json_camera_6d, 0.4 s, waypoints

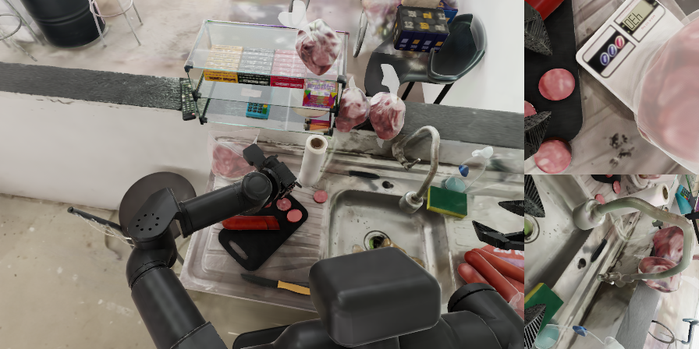R 552 93 792, -40 -29 87, 86 -45 25, 95. L 12 85 1040, -13 34 93, 78 -54 31, 67. Camera 977, 0 -50 -86
{"right": {"position": [0.552, 0.093, 0.792], "rotation": [-0.315, -0.847, -0.429, 0.859, -0.446, 0.250], "gripper": 0.095}, "left": {"position": [0.012, 0.085, 1.040], "rotation": [-0.613, -0.766, 0.193, 0.779, -0.545, 0.312], "gripper": 0.067}}

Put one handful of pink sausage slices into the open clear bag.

{"right": {"position": [0.552, 0.093, 0.792], "rotation": [-0.315, -0.847, -0.429, 0.859, -0.446, 0.250], "gripper": 0.095}, "left": {"position": [0.011, 0.098, 1.070], "rotation": [-0.607, -0.774, 0.179, 0.781, -0.540, 0.314], "gripper": 0.065}}
